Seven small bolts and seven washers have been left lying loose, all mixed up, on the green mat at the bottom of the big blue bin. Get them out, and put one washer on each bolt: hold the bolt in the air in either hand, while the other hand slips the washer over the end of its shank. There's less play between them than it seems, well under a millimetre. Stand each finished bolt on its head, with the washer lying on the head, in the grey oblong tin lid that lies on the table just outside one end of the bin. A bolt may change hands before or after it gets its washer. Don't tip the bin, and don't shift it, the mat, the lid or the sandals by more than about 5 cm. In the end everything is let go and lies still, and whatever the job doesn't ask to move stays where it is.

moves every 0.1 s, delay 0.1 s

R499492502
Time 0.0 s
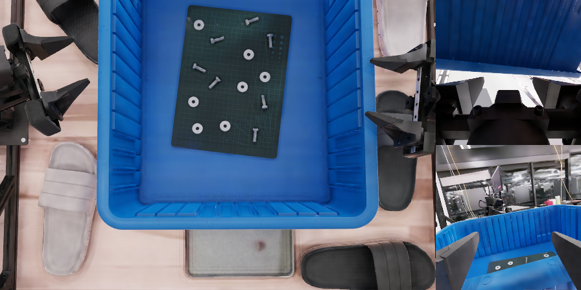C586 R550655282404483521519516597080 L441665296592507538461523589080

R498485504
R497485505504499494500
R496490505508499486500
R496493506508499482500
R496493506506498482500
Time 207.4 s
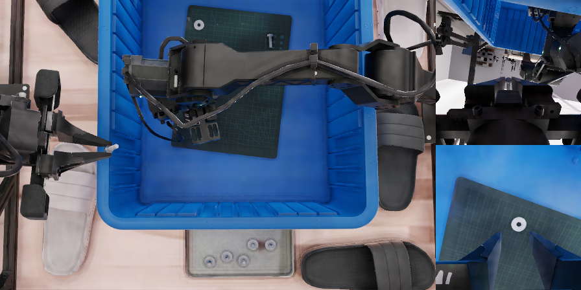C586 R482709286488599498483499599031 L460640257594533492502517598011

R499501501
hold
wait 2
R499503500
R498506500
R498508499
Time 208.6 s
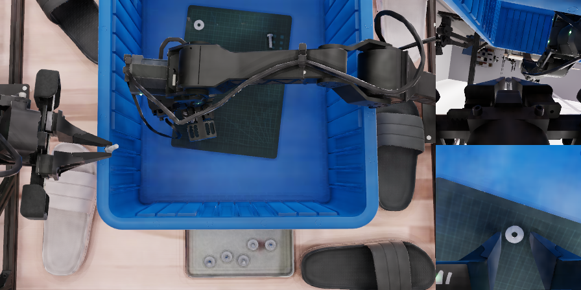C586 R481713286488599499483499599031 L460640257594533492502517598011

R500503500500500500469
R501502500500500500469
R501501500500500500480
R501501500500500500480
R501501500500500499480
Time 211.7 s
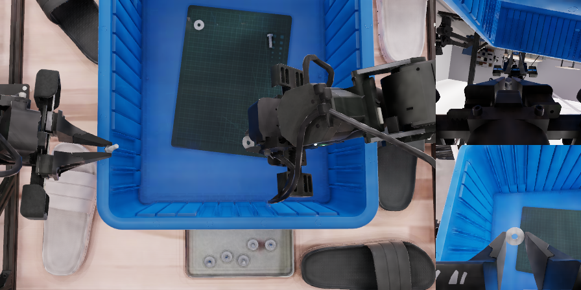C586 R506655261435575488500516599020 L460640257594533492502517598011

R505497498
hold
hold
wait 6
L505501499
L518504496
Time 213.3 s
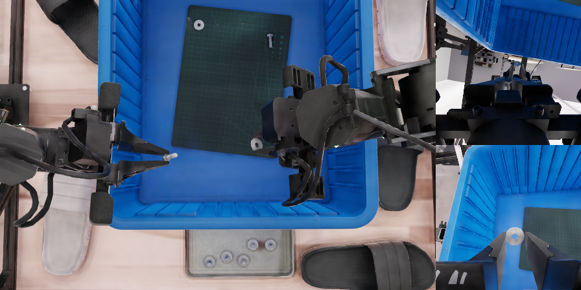C586 R508654260433573487500517598020 L481649254594533492502517598011

L549537507
L537532508
L522520506
L509508502
L502502500
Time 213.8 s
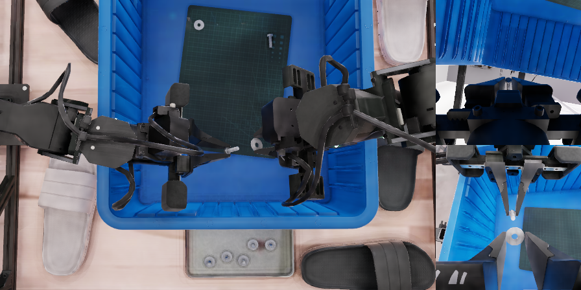C586 R508654260433573487500517598020 L500664257594533492502518598011

hold
hold
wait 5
R498501500500501502490
R494503500500501506490
R490506499500502511490
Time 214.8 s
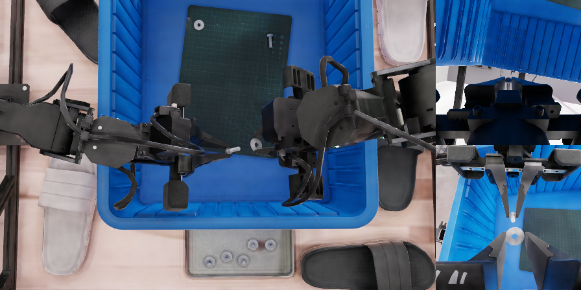C586 R507655260430571487500518598020 L500664257594533492502518598011

R489506499500503514490
R491506499500503515490
R494504499500503514490
R497503499500502509490
R499501500500501504490
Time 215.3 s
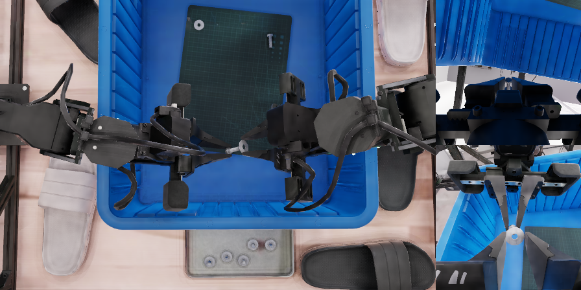C586 R503657259417554491500517598020 L500664257594533492502518598011

hold
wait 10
R499500499
R499501499
R498502499
R498502499
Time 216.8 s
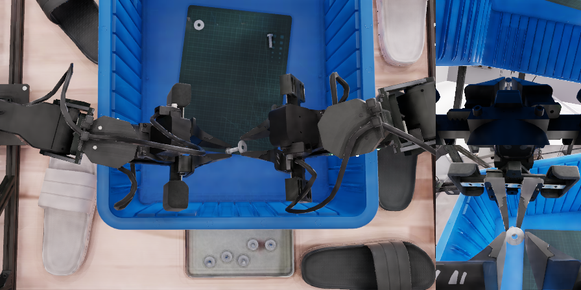C586 R503657259415552491500517598020 L500664257594533492502518598011

R499503500
R498503499
R498503500
R498502499
R499502500
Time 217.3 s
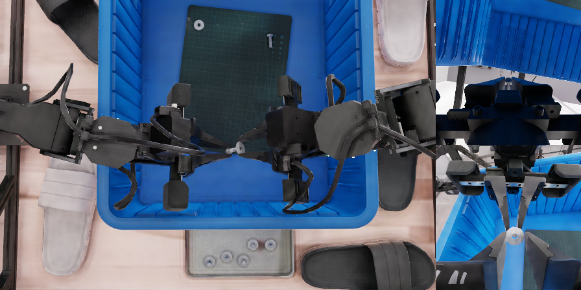C586 R502658259415552491500517598020 L500664257594533492502518598011

R498503500
R499503500
hold
hold
hold
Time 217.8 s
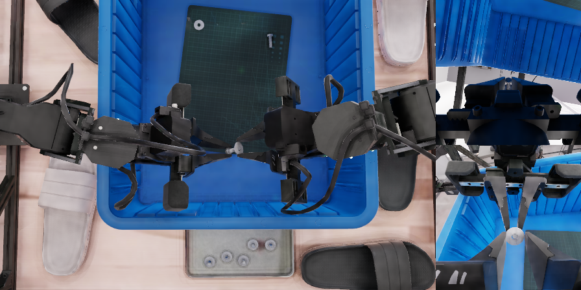C586 R501659259415552491500517598020 L500664257594534492502518598011

R499500500
R498499501
R497499501500500499490
R498501500500500498490
R498502499500500496490
R498502499501500494490
R498501499501500492490
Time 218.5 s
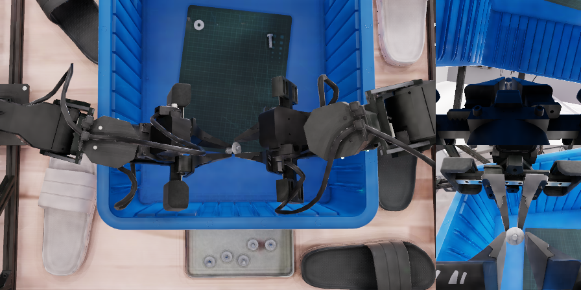C586 R501660259418556491501517599020 L500664257594533492502518598011

R498501500501501491490
R498501499501500494490
hold
hold
hold
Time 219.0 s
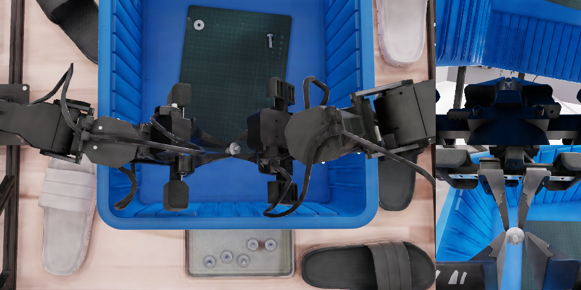C586 R500660259423564492503516599020 L500664257594533492502518598011

hold
R500499500500500500514
R500499500500500500505
hold
hold
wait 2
